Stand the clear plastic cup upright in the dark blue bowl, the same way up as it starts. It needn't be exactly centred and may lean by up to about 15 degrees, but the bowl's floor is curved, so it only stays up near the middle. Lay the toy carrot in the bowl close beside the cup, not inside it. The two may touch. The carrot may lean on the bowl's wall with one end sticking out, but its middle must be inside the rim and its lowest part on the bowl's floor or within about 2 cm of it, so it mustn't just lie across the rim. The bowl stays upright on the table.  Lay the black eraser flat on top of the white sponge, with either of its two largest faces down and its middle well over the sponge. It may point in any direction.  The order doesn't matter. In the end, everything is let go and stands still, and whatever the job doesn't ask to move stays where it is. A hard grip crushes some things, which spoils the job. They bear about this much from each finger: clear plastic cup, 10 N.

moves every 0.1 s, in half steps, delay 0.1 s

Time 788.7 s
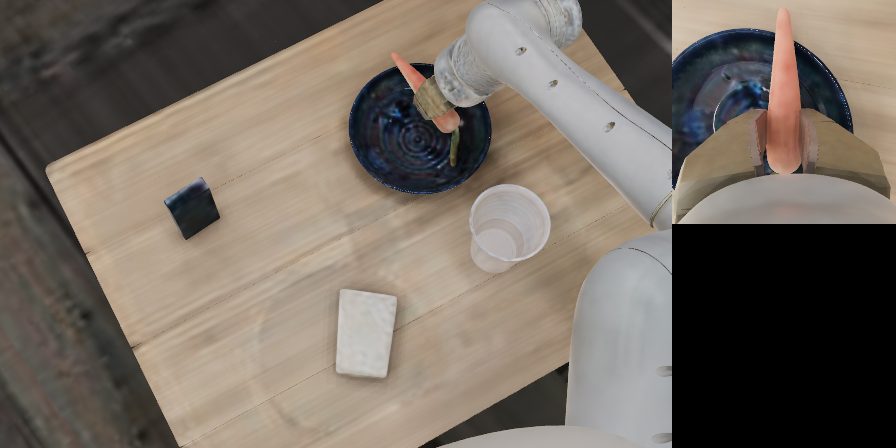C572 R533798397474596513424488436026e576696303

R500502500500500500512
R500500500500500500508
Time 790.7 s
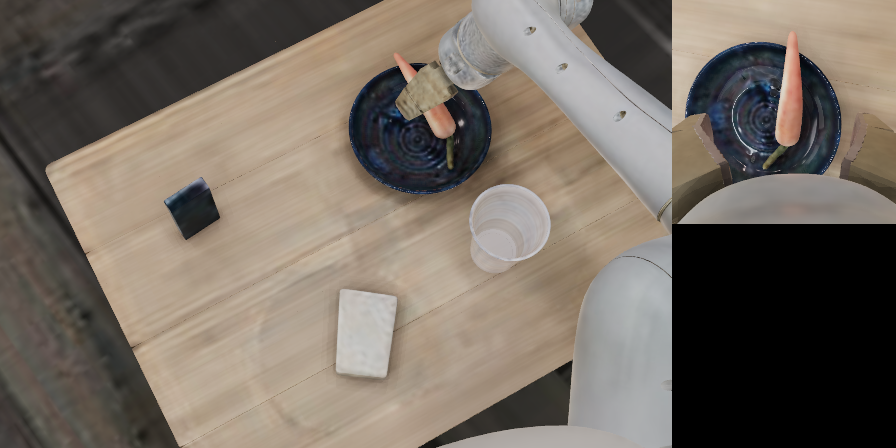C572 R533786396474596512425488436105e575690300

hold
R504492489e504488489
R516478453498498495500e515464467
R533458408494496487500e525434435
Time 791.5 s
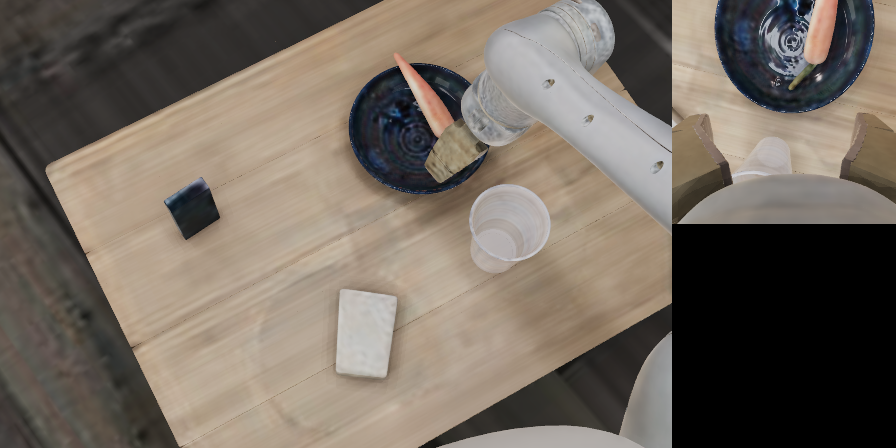C572 R545775362490599503427495432105e581670277

R560462377495498479500e512436397
R540476423498500484500e504462433
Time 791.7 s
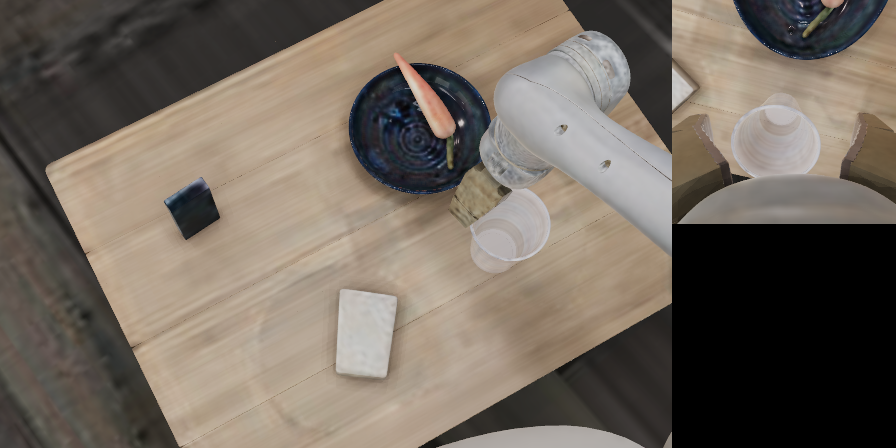C572 R550772352496600501427498431105e583665269

R517488468500500494500e503484471
R503496493
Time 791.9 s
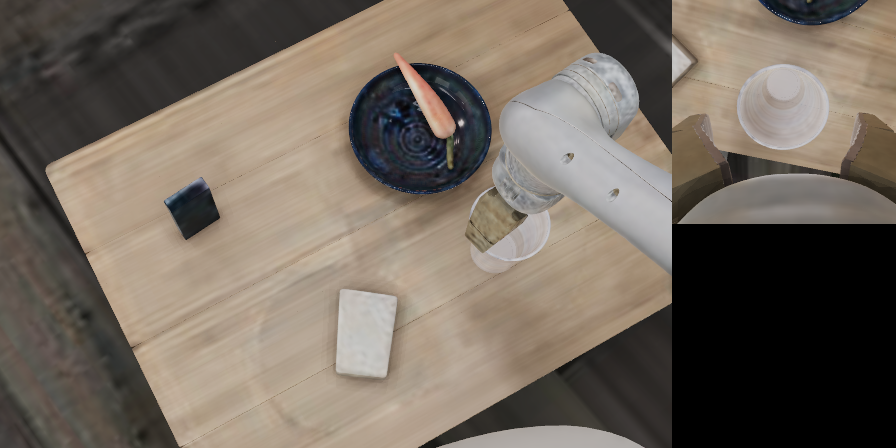C572 R554770346501600500427501431105e583662264

hold
hold
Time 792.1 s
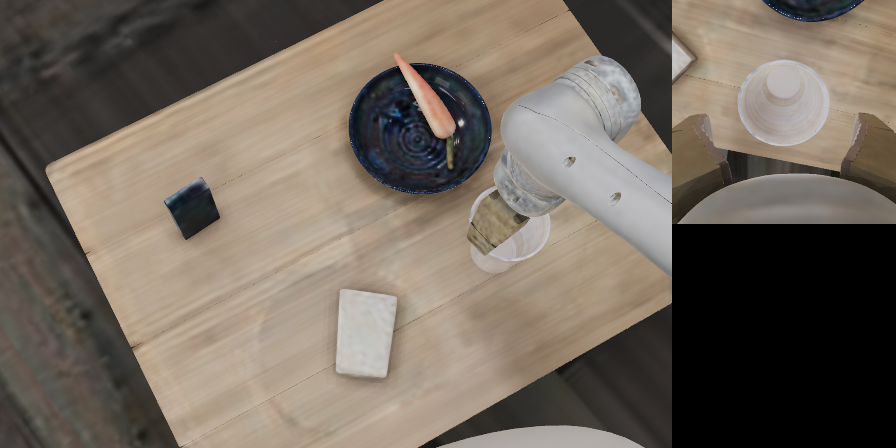C572 R554770345501600501427501432105e583661263

hold
R500526500e503508510
R500574500e506522528
R501590496e506526534
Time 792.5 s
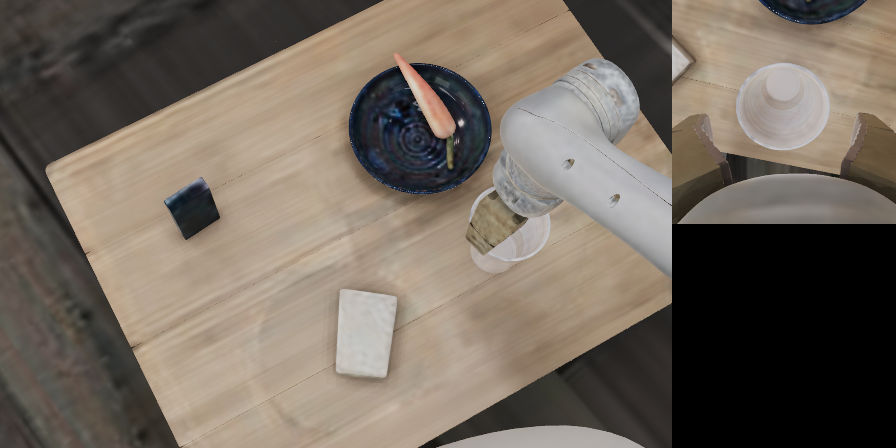C572 R554773346500600502427502432105e583662264

R501552492e503516520
R501514496
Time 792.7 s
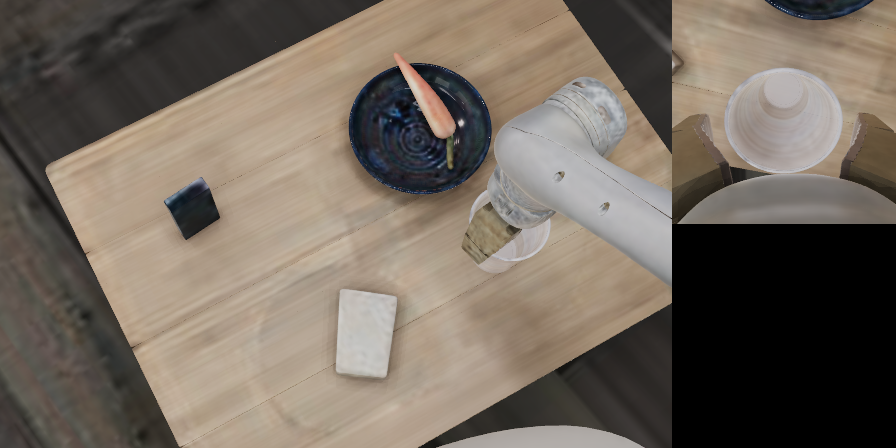C572 R554782345500600501427501431105e584665267

hold
hold
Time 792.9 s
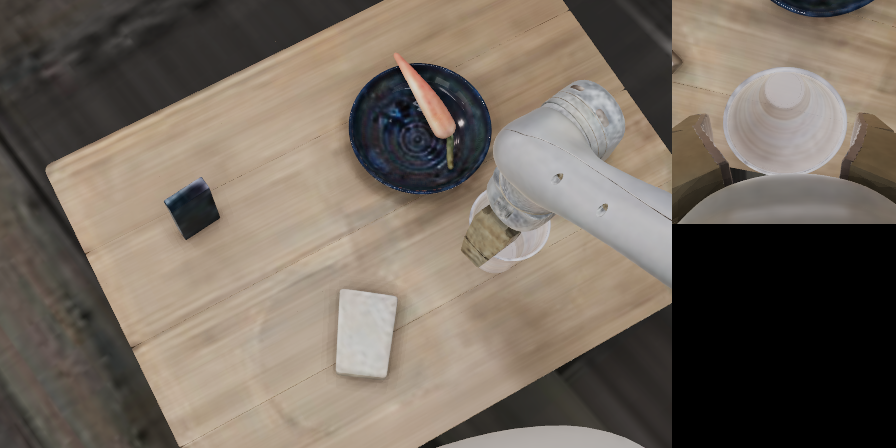C572 R554782345500600501427501431105e584665267

hold
R500502500500500500495
R500502500500500500495
R500500500500500500494
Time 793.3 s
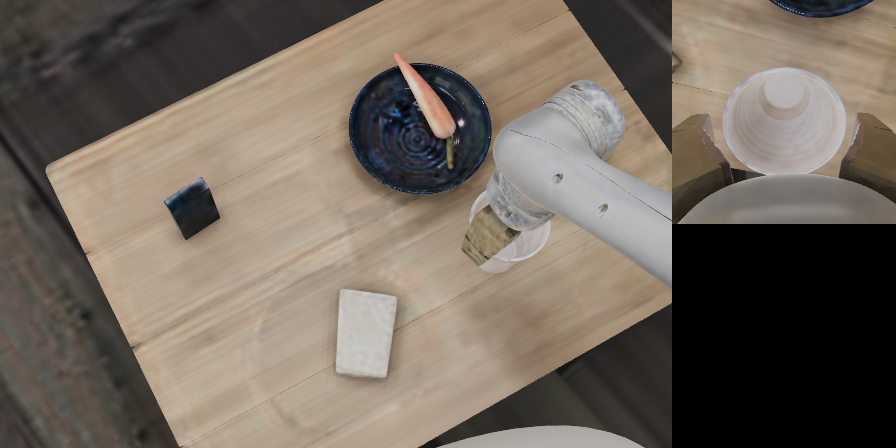C572 R554782345500600501427501431101e584665267

R500500500500500500494
R500500500500500500494
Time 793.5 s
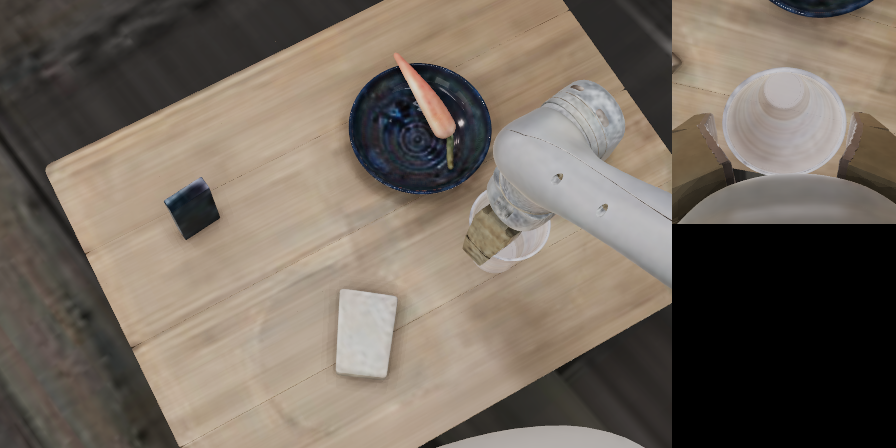C572 R554782345500600501427501431097e584665267

R500500500500500500494
R500500500500500500494
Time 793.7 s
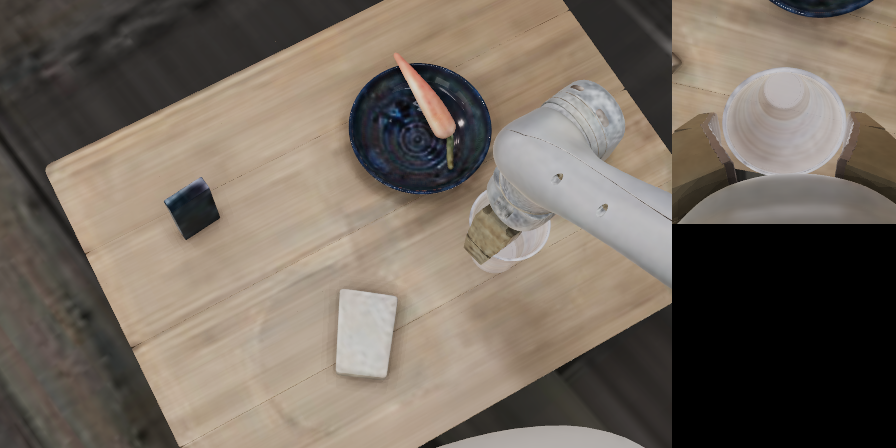C572 R554782345500600501427501431094e584665267

R500500500500500500494
R500500500500500500494
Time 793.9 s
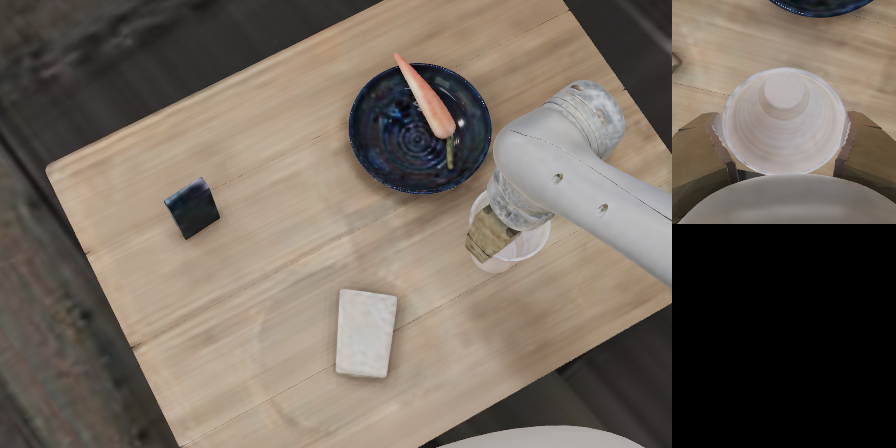C572 R554782345500600501427501431089e584665267

R500500500500500500494
R500500500500500500494
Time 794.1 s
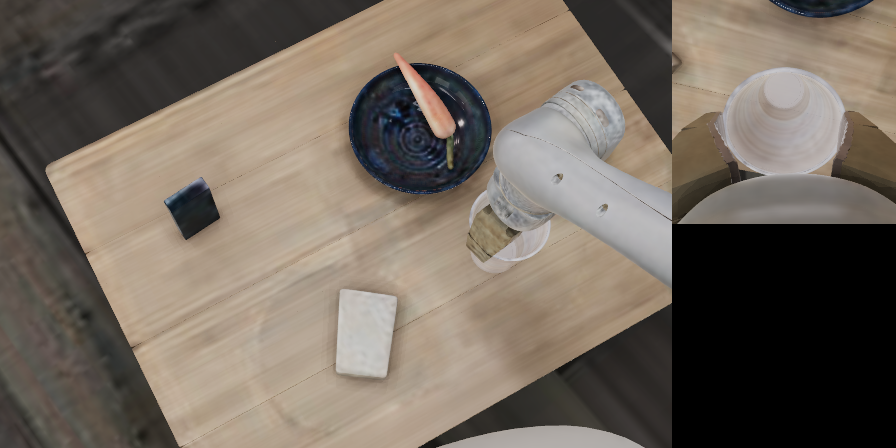C572 R554782345500600501427501431085e584665267

hold
hold
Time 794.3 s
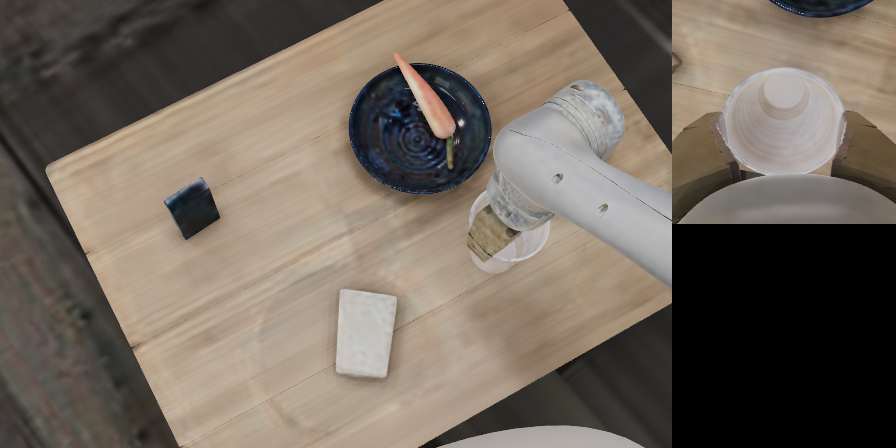C572 R554782345500600501427501431085e584665267

hold
R500500500500500500507
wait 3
R490464520500504500500e492496505
R470392555499514502500e474488511
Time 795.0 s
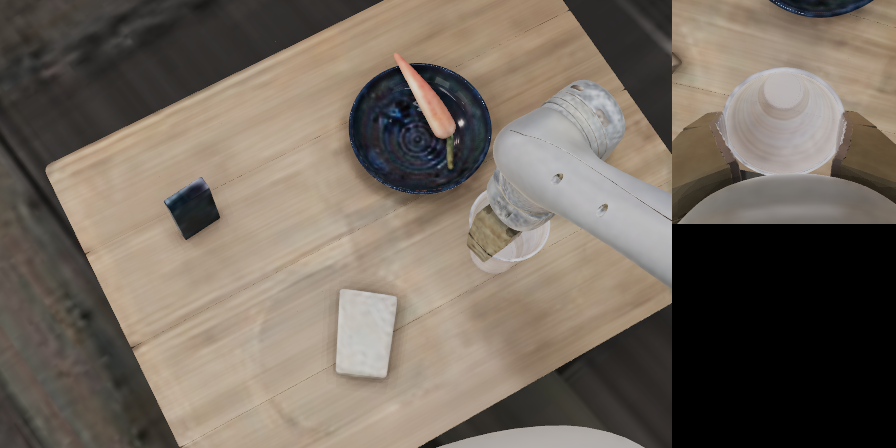C572 R554780346501600500426500432085e583664268

R458370565500514504500e470484512
R472424540503506503500e483490506
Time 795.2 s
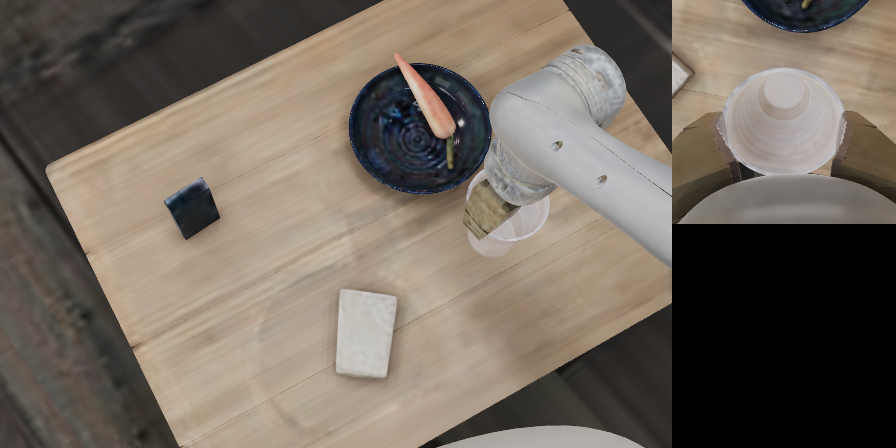C572 R551770351500600499423499436085e581664269

R494480510
hold
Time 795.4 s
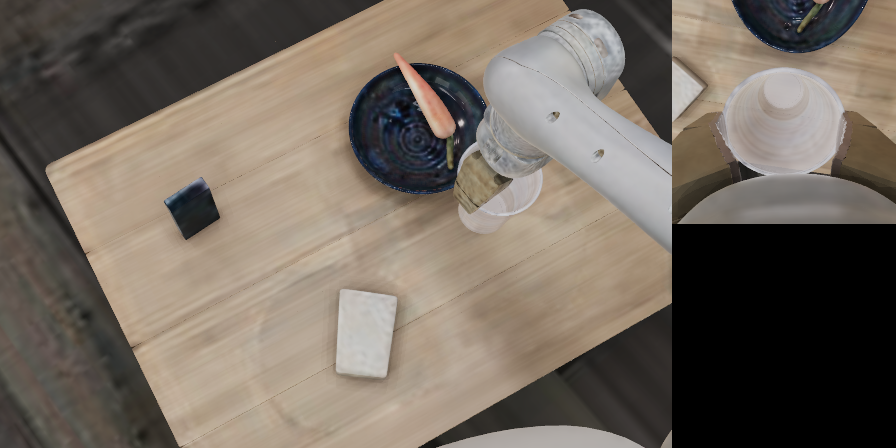C572 R548764354499600500422499437085e580663269

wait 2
R490498515500504500500e494506515
R463498550499512504500e479520550
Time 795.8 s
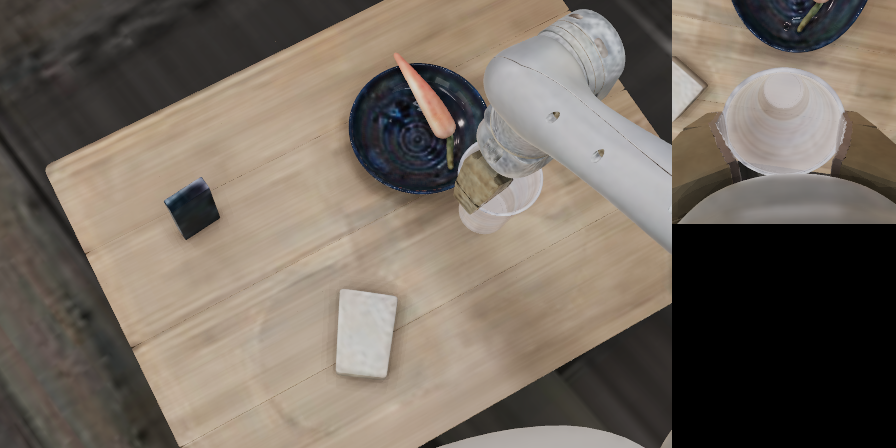C572 R548763355499600500421499439085e579663271

R428500592496520505500e456538592
R403504613494526504500e434550616
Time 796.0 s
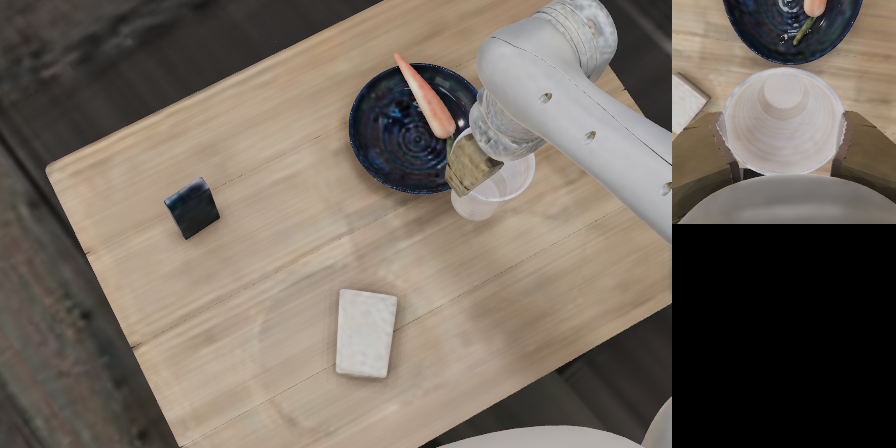C572 R543763364498600499416498445085e575667279

R390508612496526505500e421554615
R402510593497522503500e425550595
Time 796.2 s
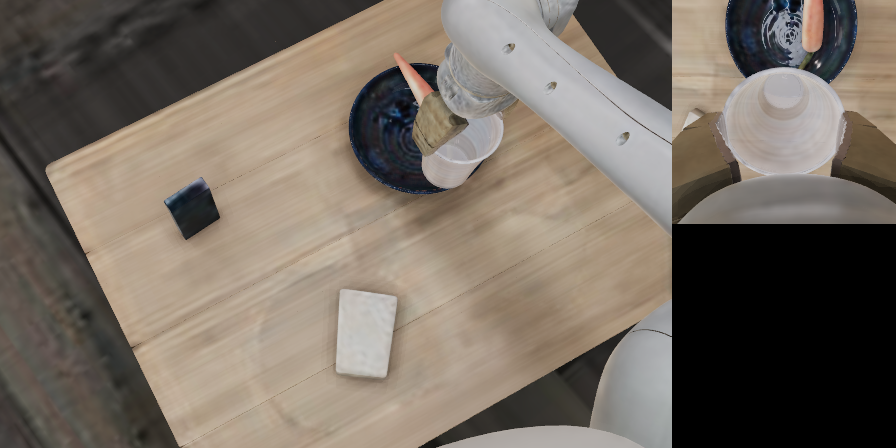C572 R532763376496600498411495455085e568672290

R433510558497514501500e446534563
R470508523e475516527
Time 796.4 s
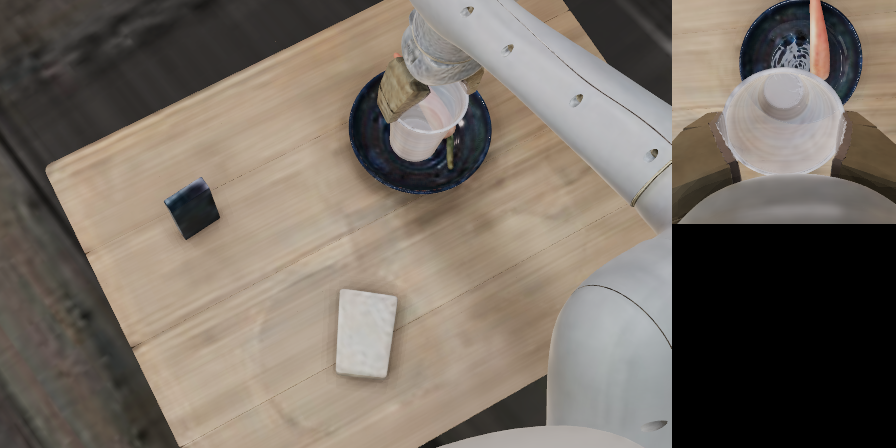C572 R524764382495600497409494460085e563675296

R493502506
hold
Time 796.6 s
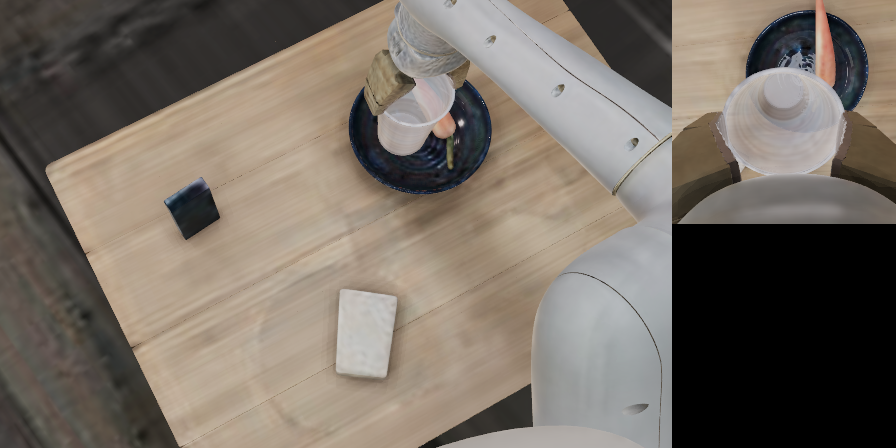C572 R524764383495600497408494460085e561676298

hold
hold
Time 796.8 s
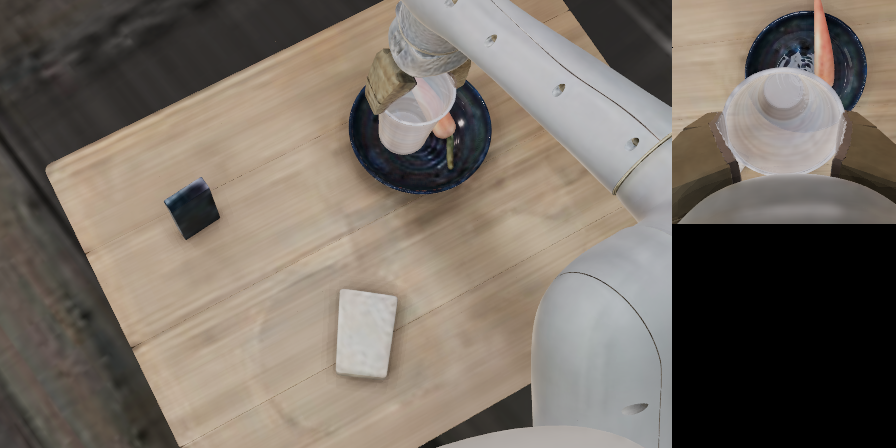C572 R524764383495600497408494460085e561676298

hold
R500516500e500506506
R504548501e502516511
R506558500e503520514
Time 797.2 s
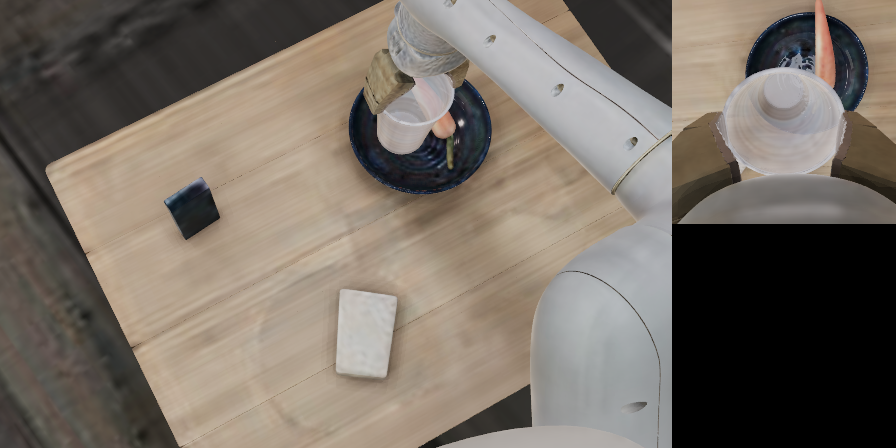C572 R523768384495600498408494460085e562677299

R505534498e503514510
R501508498
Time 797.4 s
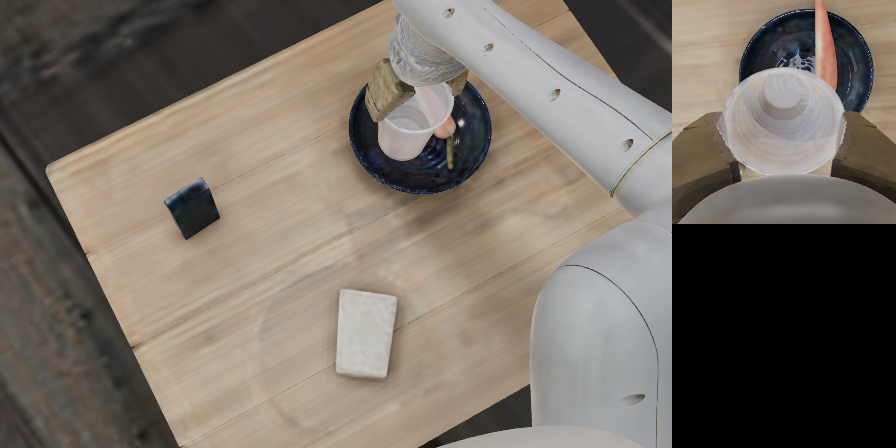C572 R524772383495600497408494460085e562678299

hold
hold
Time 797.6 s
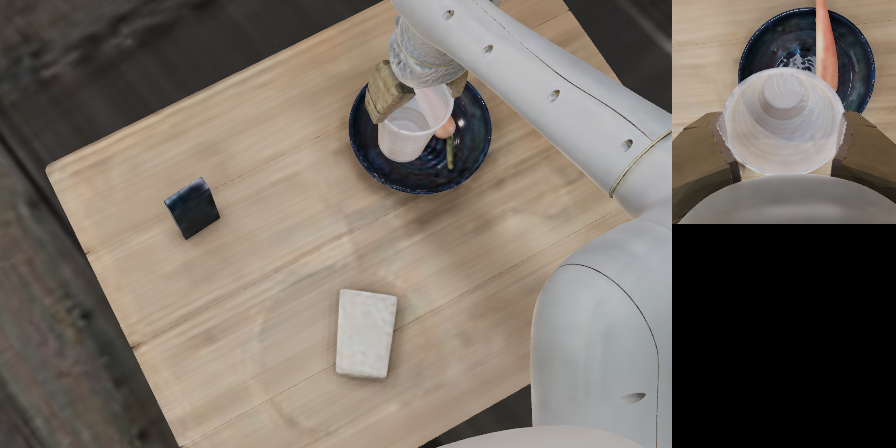C572 R524772383495600497408494460085e562679299

hold
R507514503e500508506
R519542512e502522516
R523552513e504526519
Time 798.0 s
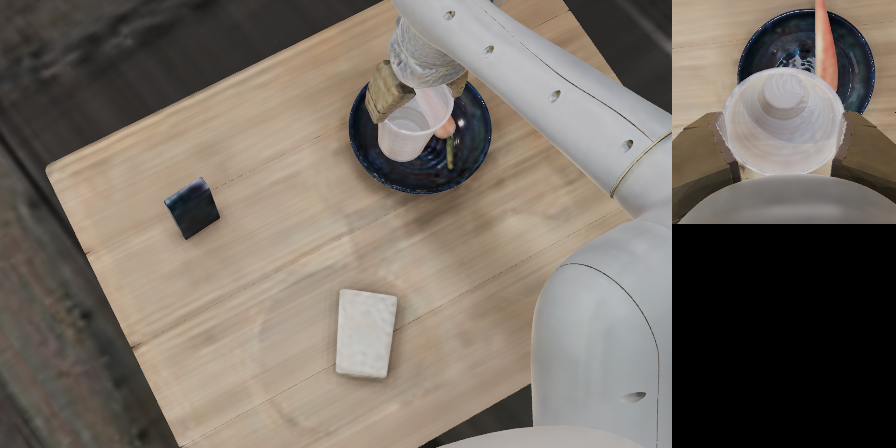C572 R524774384495600497408494460085e562679300

R515530506e502516511
R506506502
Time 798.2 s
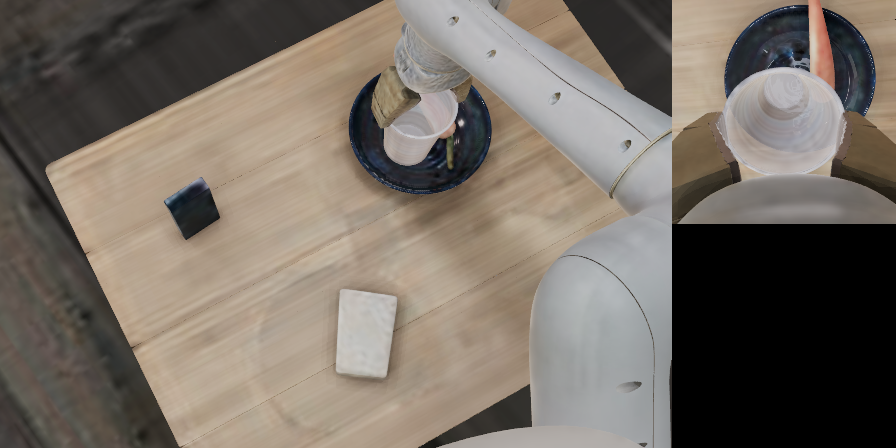C572 R527779385495600497408494460085e563682301

hold
hold
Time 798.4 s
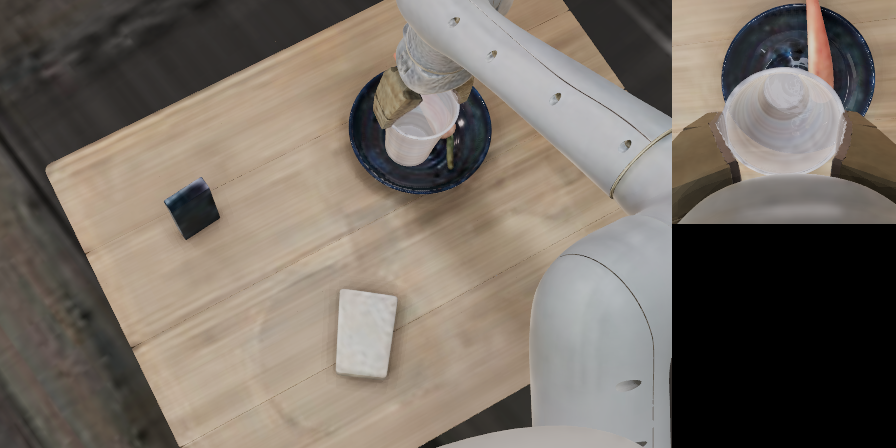C572 R527779385495600497408494461085e563682302

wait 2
R499500502498500499525
R499500502498500499525
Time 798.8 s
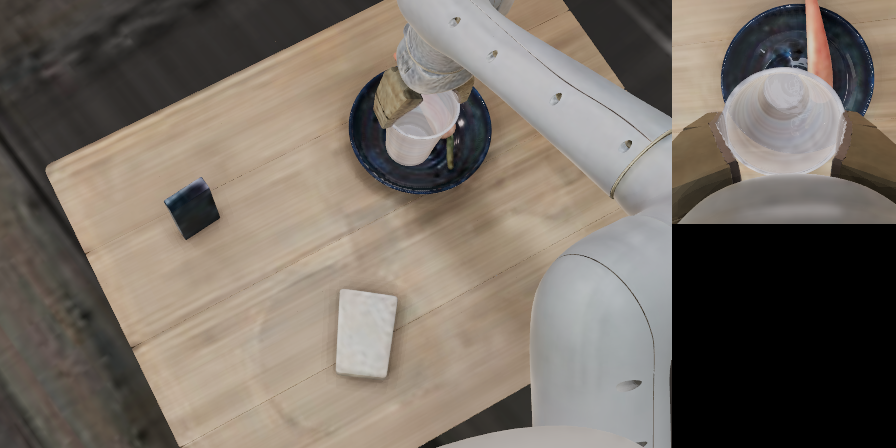C572 R527779385495600497408494461089e563682302

R498502499500500500515
hold
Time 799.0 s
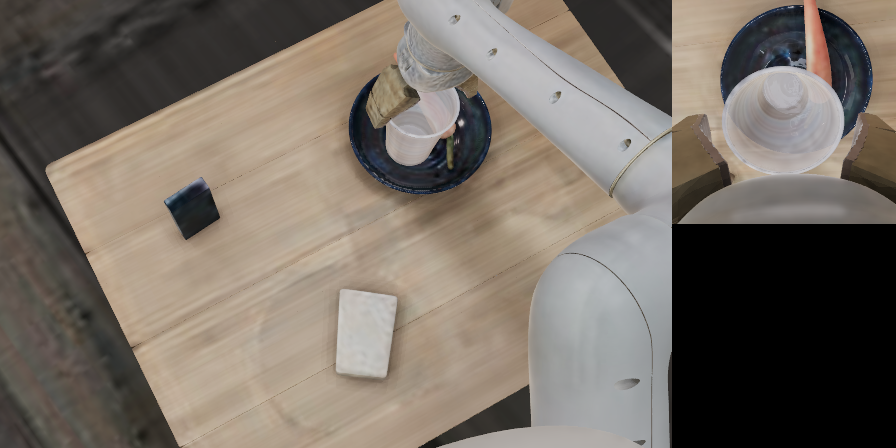C572 R527779385495600497408494461109e563682302

hold
hold
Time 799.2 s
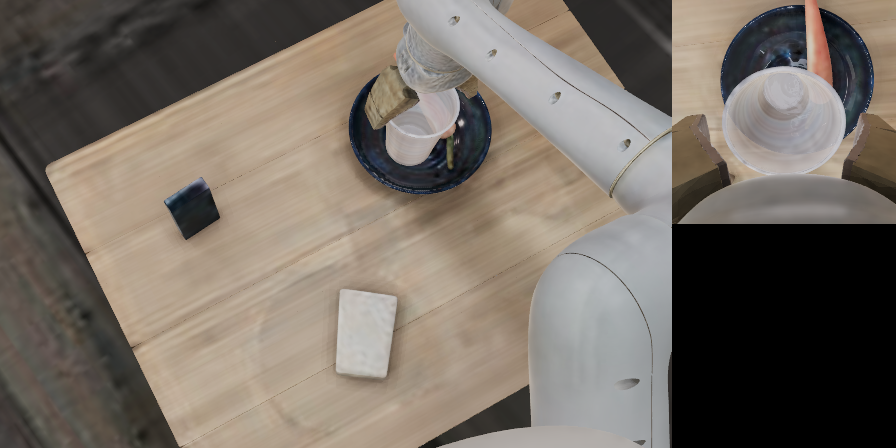C572 R527779385495600497408494460109e563682302

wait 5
R500478500e497494497
R502440501e496482488
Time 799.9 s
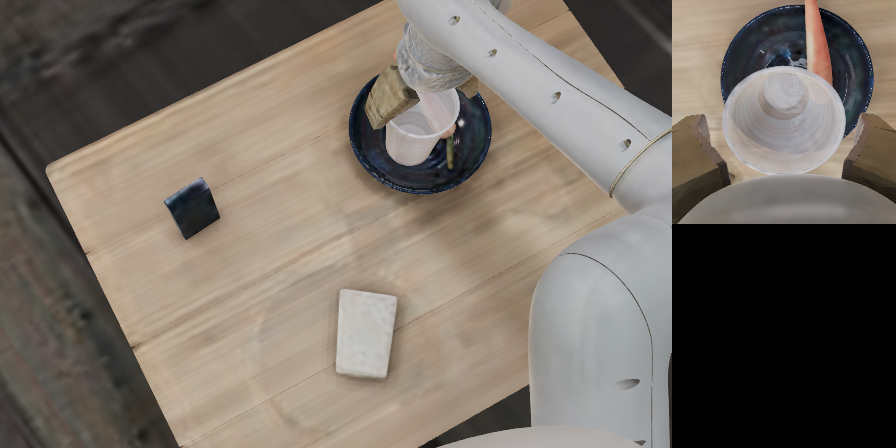C572 R527778385495600496408494461109e562681301

R500430504e497478486
R500460504e497488492
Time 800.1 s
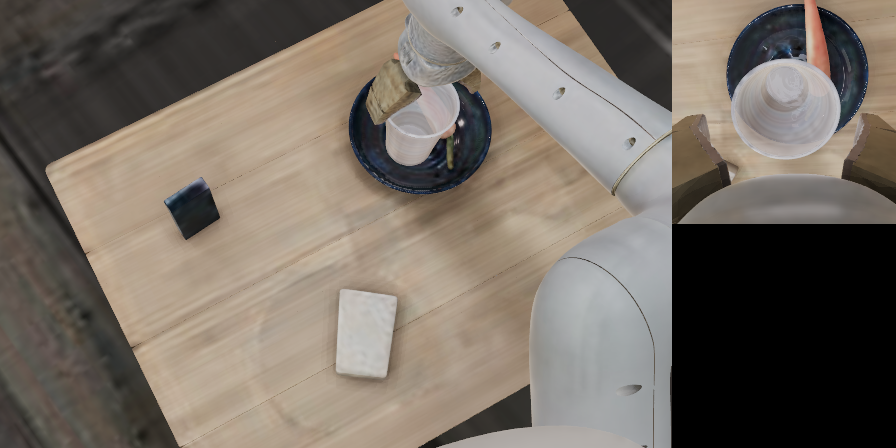C572 R527770385495600496408494461109e562680300

R499492502
hold
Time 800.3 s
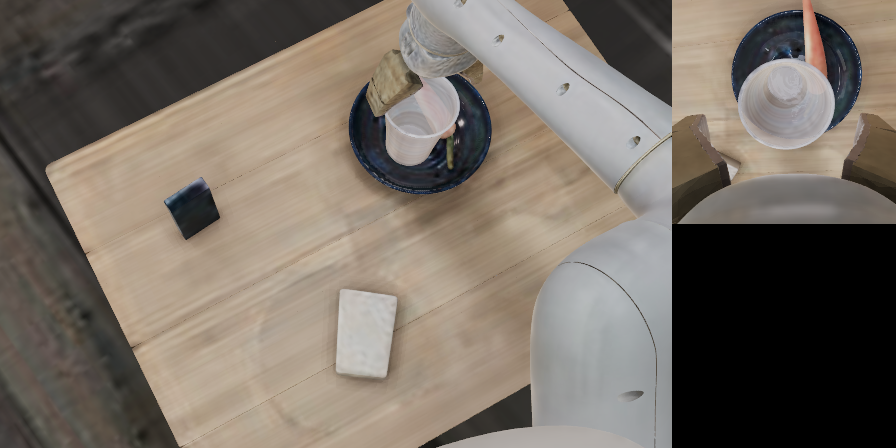C572 R527769385495600497408494461109e562679300

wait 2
R483502500503500499500e494494500
R435504492508498497500e476482495
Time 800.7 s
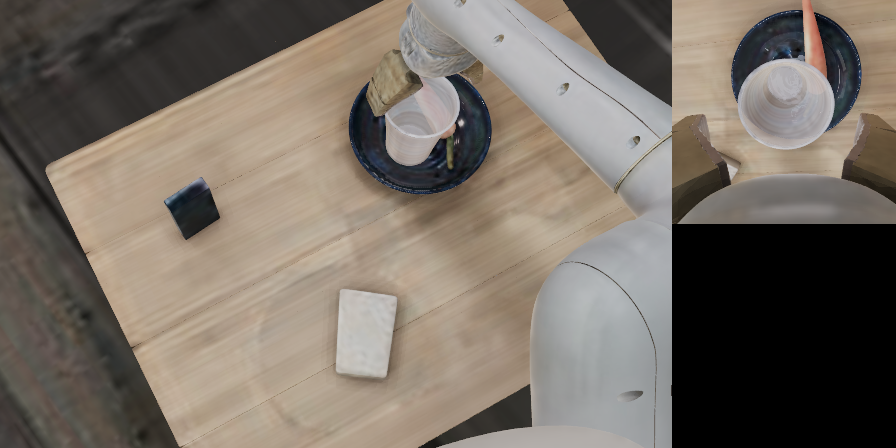C572 R527769385495600497408495461109e562679300

R371504478517494496500e457464490
R315502457524490499500e443450482
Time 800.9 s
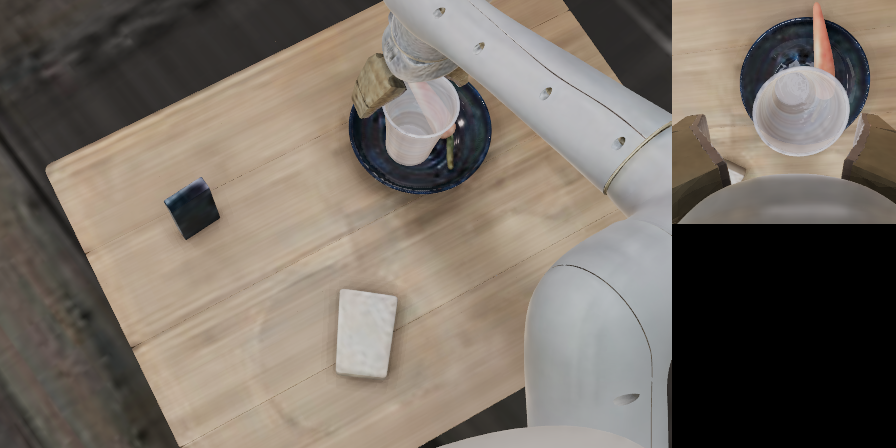C572 R515770384497600503408499461109e557675299

R287500429529484503500e435444473
R282496403529480507500e436442467
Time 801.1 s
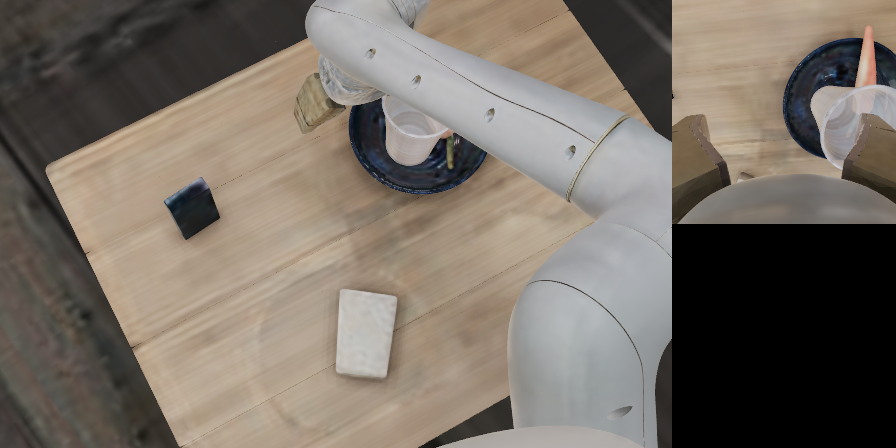C572 R493771378496599514409503458109e551670296

R297494383525476512500e443446463
R328494378522474515500e454454463
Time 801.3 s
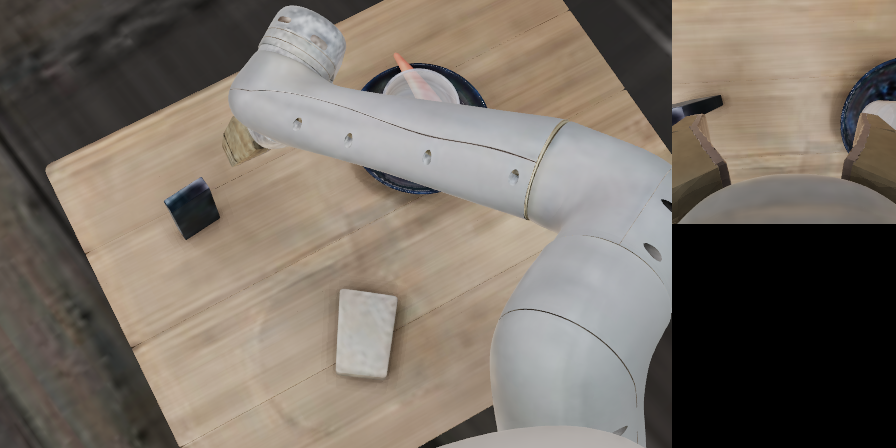C572 R477771370492597521412503453109e547666294

R375496392516478513500e467464468
R427496427508486507500e480478479
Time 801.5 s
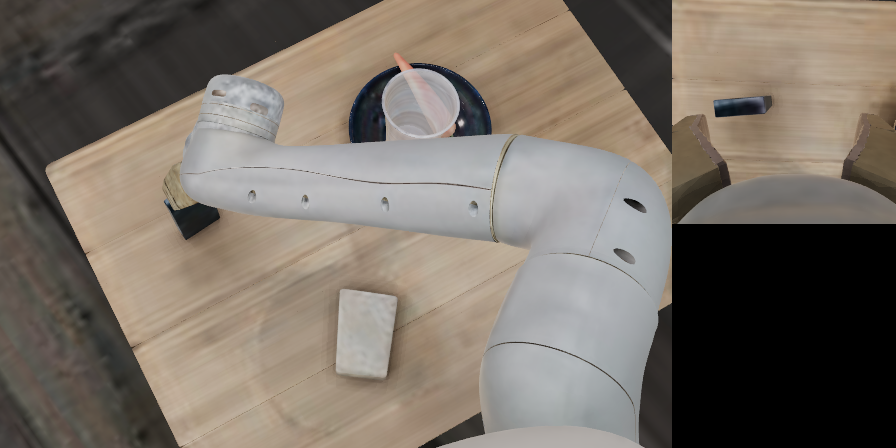C572 R461771358485595527415502447109e543661290

R473496470503492503500e493490491
R493498495
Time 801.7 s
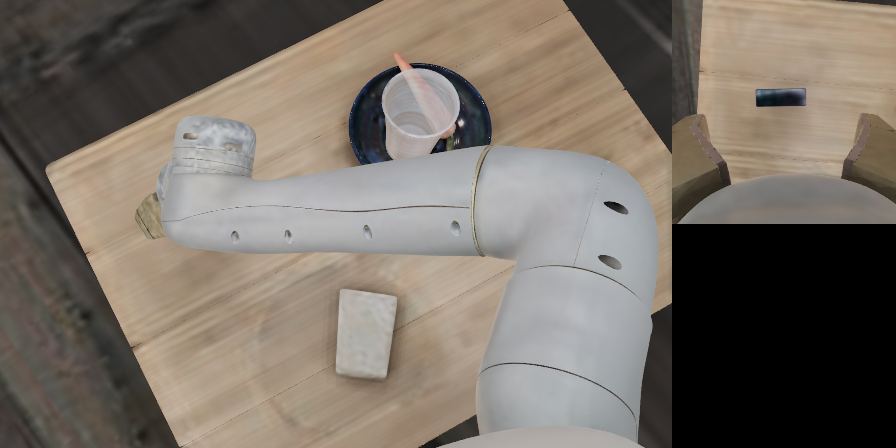C572 R454770351481594529418501443109e541659288

hold
hold
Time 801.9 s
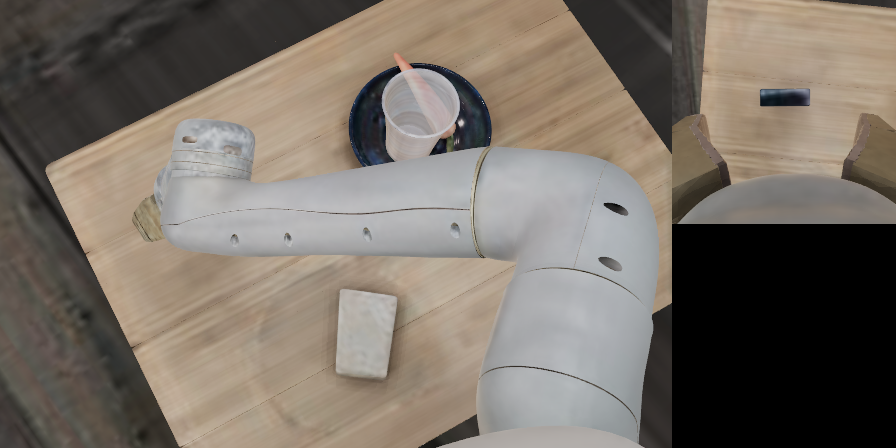C572 R454770351481594529418501442109e540659289

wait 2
R494530510e485512518
R483588528e459538551
R482608525e451548560
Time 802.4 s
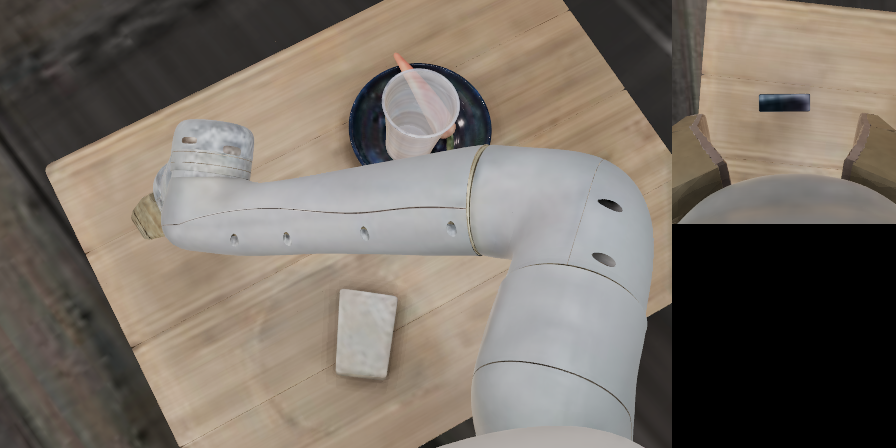C572 R452777355480593530418501442109e538662292

R492566510e471530536
R497518501
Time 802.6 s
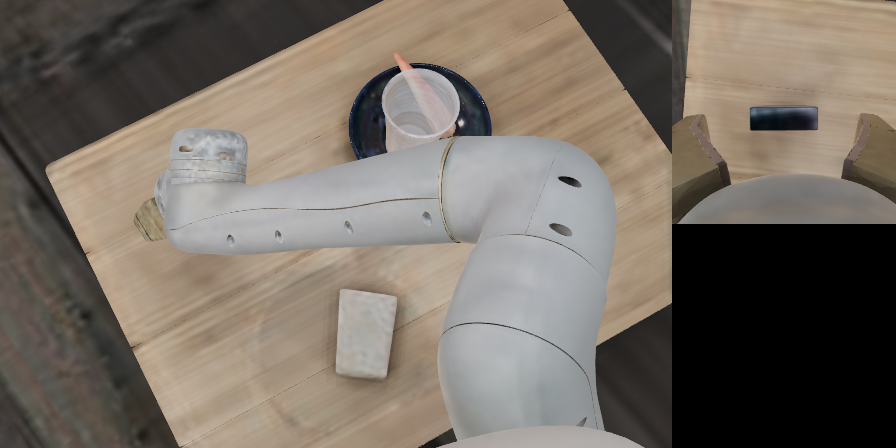C572 R452784355481594529418501442109e535665296

hold
hold
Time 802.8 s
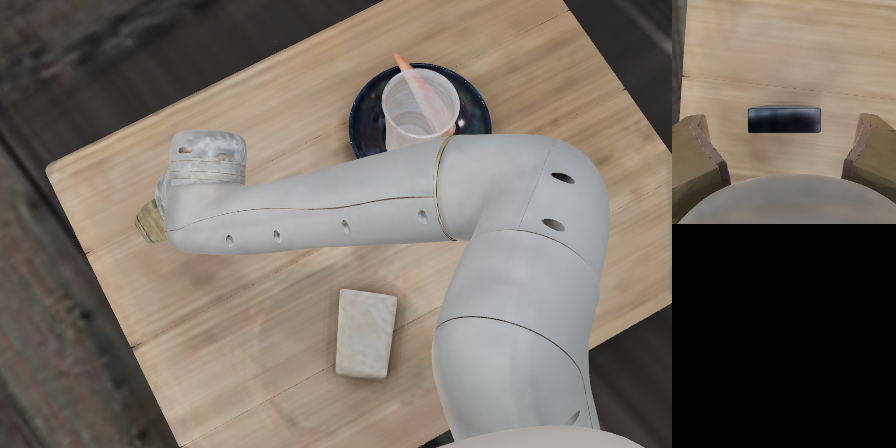C572 R451785355481594529418501442109e534665296

hold
R497500501500500500492
R499502502500500500492
R499504502500500500484
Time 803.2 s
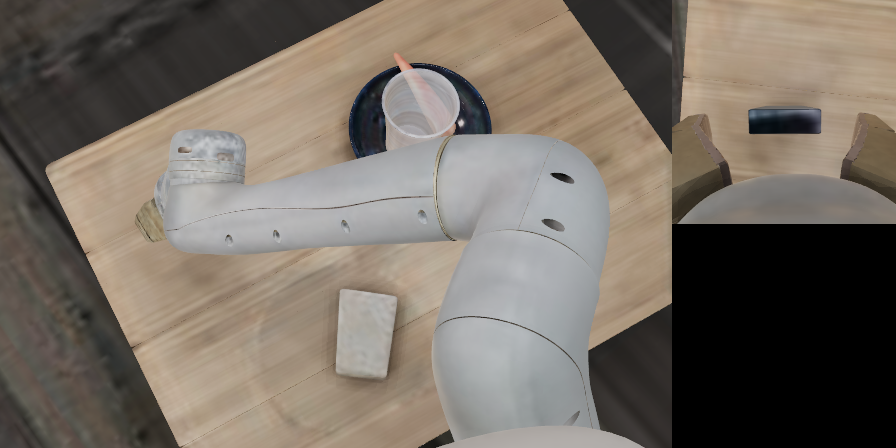C572 R451785356481594529418501442104e534665296

R500502500500500500484
R500500500500500500484
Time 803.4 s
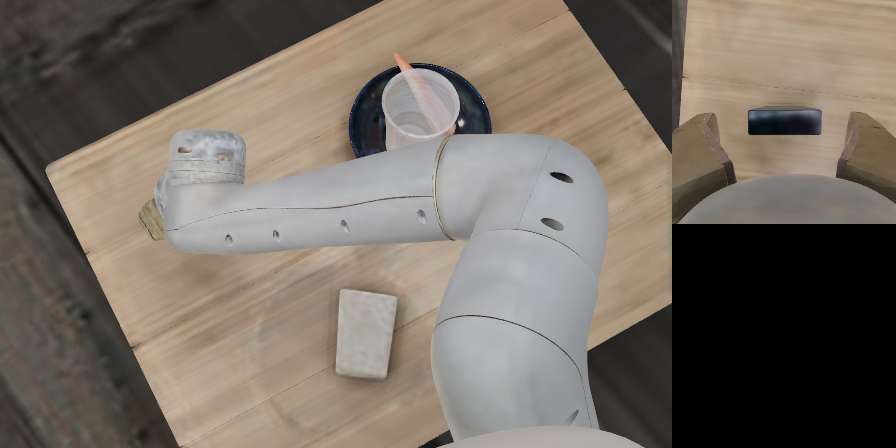C572 R451785356481594529418501442090e534666297

R500500500500500500484
R500500500500500500484
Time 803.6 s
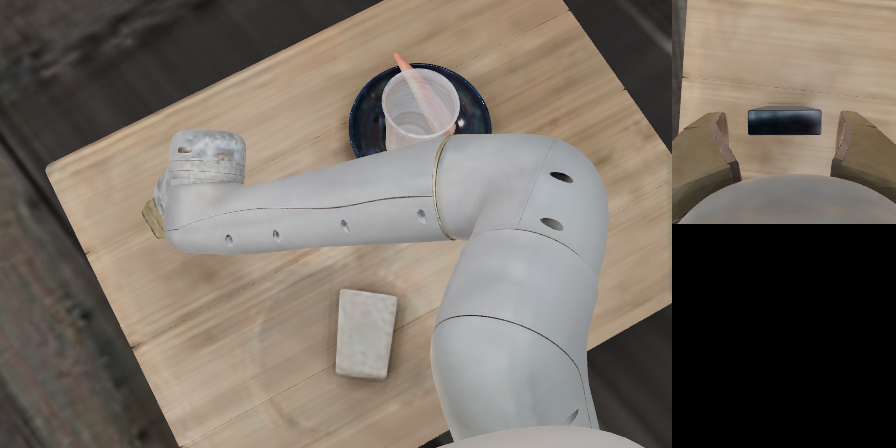C572 R451785356481594529418501442078e534666297

R500500500500500500484
R500500500500500500484
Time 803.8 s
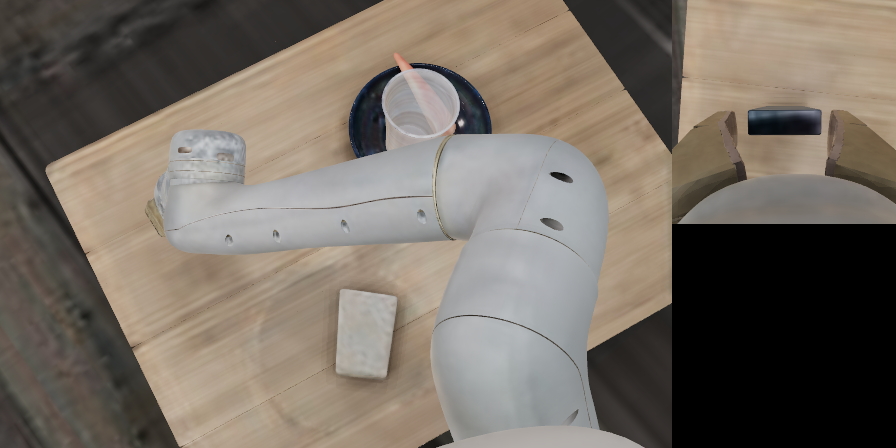C572 R451785356481594529418501442066e534666297

R500500500500500500484
R500500500500500500484
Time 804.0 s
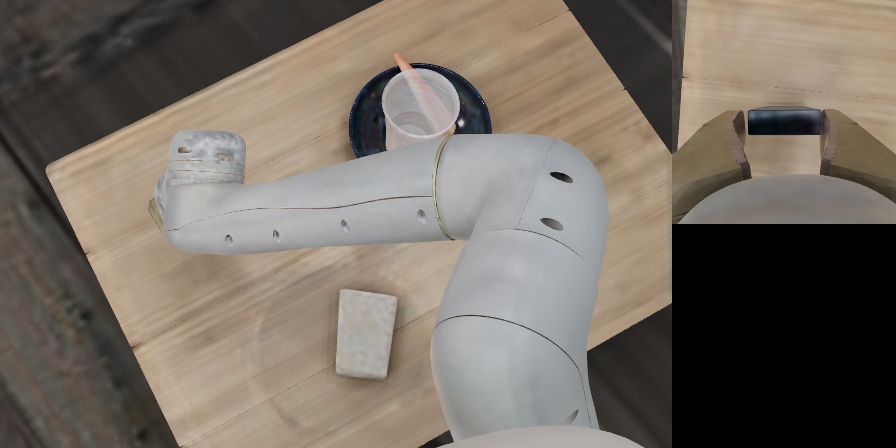C572 R451785356481594529418501442056e534666297

R500500500500500500484
R500500500500500500492
